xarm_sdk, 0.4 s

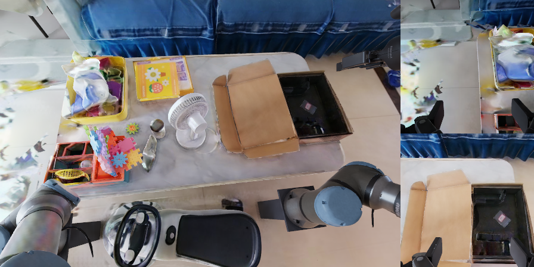R 362 -513 427, 46 -1 -89, 1 -100 1, 87. L 375 555 437, 50 2 -86, 1 -100 -1, 88. Camera 33 -14 827, 37 -11 -92, -11 -99 7
right.set_servo_cartesian([362.4, -513.3, 427.0, 179.2, -27.6, 0.9])
right.set_gripper_position(847)
left.set_servo_cartesian([375.0, 555.4, 437.5, -179.1, -30.1, 0.3])
left.set_gripper_position(850)

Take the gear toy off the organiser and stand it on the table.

right.set_servo_cartesian([335.1, -389.3, 411.6, 178.2, -23.5, 5.1])
right.set_gripper_position(723)
